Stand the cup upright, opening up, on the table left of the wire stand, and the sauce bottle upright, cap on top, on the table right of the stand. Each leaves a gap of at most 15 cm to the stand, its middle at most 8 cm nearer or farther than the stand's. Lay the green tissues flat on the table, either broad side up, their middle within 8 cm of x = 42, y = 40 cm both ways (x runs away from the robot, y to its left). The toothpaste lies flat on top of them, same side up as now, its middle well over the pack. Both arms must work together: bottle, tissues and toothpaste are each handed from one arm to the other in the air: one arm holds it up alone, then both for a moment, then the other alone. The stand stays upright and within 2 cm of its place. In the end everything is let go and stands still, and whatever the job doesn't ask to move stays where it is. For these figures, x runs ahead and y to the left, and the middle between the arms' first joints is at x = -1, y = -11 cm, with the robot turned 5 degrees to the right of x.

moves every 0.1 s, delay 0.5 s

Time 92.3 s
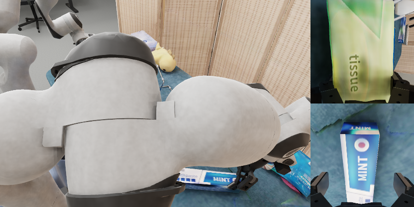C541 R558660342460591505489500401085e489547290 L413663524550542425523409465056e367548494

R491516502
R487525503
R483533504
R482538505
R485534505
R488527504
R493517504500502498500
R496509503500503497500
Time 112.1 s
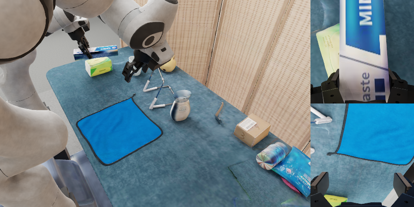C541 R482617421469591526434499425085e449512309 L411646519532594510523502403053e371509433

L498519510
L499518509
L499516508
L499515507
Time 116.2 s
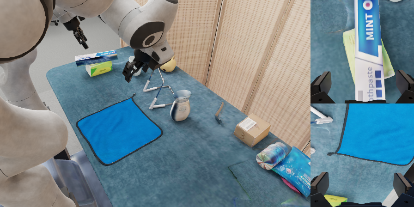C541 R482617422469591526434499425085e448512309 L407636527534593513530502404085e369508428

L499497496
L501499498
hold
L502501500
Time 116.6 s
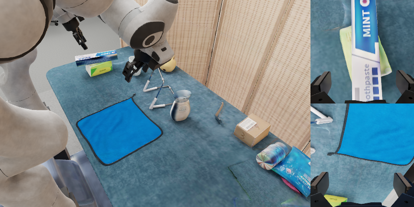C541 R482617422469591526434499425085e448512309 L406636526533594511529501404085e369508428

L502501501
L502501501
L502501501
L501501501
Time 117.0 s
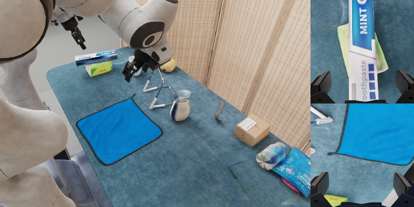C541 R482617422469591526434499425085e448512309 L405635524533594510530500405085e369508425

hold
hold
L500501502
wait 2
L501501501
L501501501
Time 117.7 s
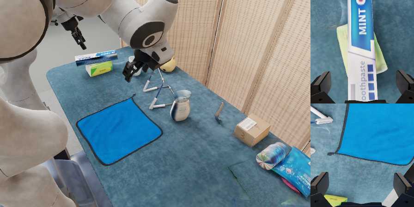C541 R482617422469591526434499425085e448512309 L405635524533594510529500404085e369508425

hold
hold
hold
hold
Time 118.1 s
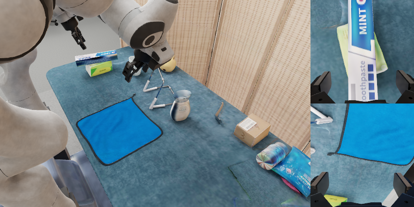C541 R482617422469591526434499425085e448512309 L405635524533594510530500404085e369508425

L500500502
L500500502
L500500502
L500500502
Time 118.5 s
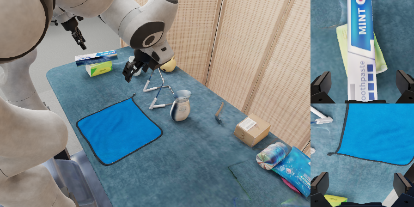C541 R482617422469591526434499425085e448512309 L405635524533594510529500404085e369508425

L500500502
hold
hold
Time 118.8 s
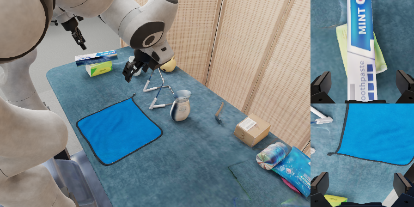C541 R482617422469591526434499425085e448512309 L405635524533594510529500404085e369508425

done
